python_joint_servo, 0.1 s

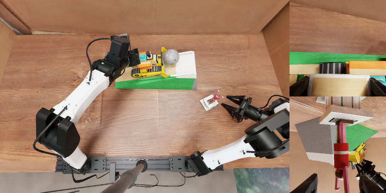R joints -58 123 82 -91 -61 46, 279 -419 117, 58 72 -38, -77 64 2, 42. L joints -27 108 89 -23 -5 -29, 483 26 197, 70 -26 -66, -6 -95 31, 63. Camera 53 -33 850, 33 0 -95, -1 -100 0
right.servo_j([-1.015, 2.155, 1.433, -1.589, -1.073, 0.810])
right.gripper.move(0.042)
left.servo_j([-0.472, 1.880, 1.546, -0.399, -0.089, -0.502])
left.gripper.move(0.063)

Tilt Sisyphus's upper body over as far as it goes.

right.gripper.move(0.044)
left.servo_j([-0.565, 1.951, 1.696, -0.449, -0.093, -0.599])
left.gripper.move(0.022)
